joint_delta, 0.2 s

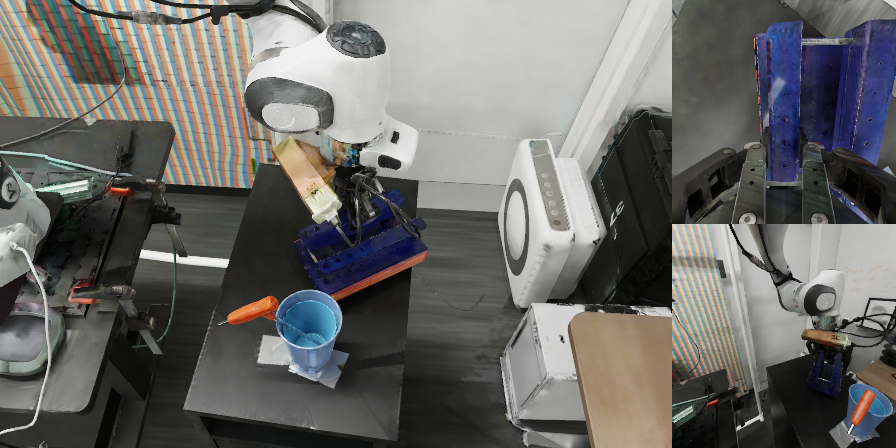R joints 11 27 -5 -121 5 148 -31, 576 52 94, -1 1 -100, 55 -84 -1, 26. Camera 602 -501 821, -5 59 -80, 100 9 0

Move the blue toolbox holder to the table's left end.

R501495498493496500499474
